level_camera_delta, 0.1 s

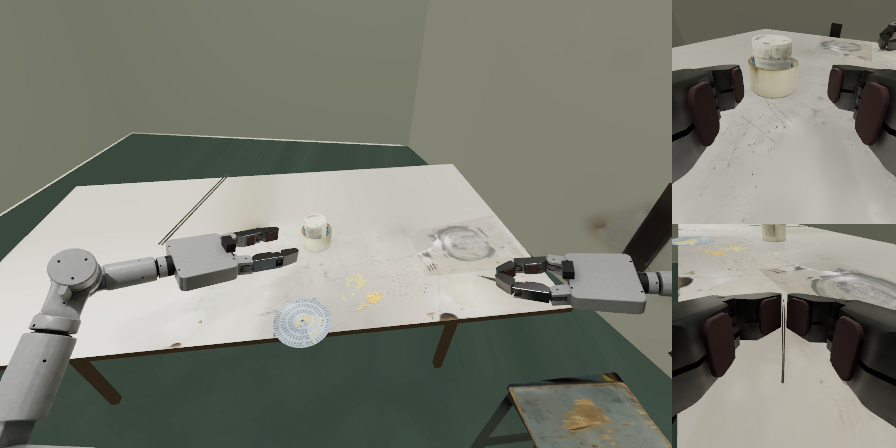R 424 641 587, -86 34 39, 42 2 91, 13. L -149 589 664, 79 26 55, 57 0 -82, 102. Base. Camera 659, 0 62 79, 100 1 0

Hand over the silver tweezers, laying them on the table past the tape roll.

R500500500500500500501 L500500500500500500501 B500500500
